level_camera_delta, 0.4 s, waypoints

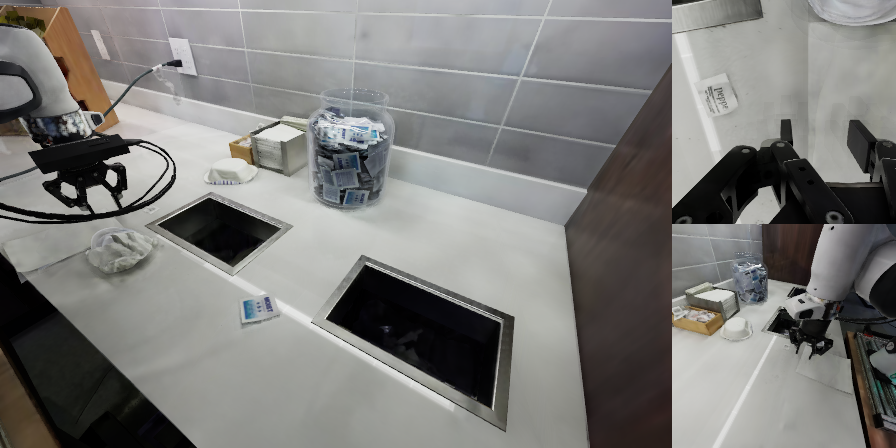R -522 368 521, 0 100 0, -66 0 -75, 46. Camera 400, 2 61 79, 100 -3 0

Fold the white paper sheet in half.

R505521501501499499499
